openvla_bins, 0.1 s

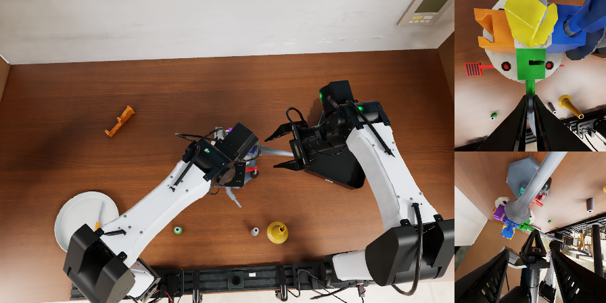R 115 2 725, -75 27 61, 31 95 -4, 64. L 1 59 774, 12 15 98, 99 9 -14, 11. Camera 903, 0 -37 -93

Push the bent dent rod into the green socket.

128 128 128 128 128 128 175 128 128 128 127 140 124 0
